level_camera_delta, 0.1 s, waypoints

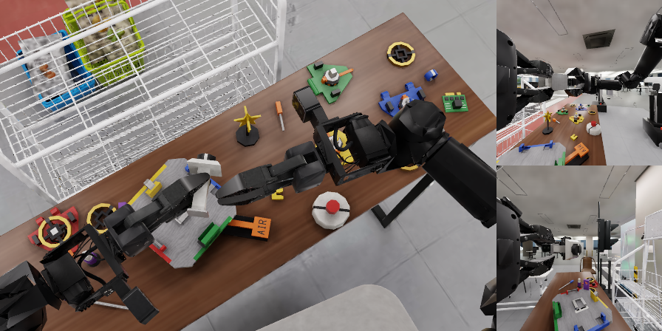R -39 782 245, -93 1 -36, 0 100 1, 35. L -73 782 271, 80 1 60, -1 100 0, 20. Camera 1089, 0 93 36, 100 0 0

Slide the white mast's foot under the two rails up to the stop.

R482500496499496501499 L500500500500500500483
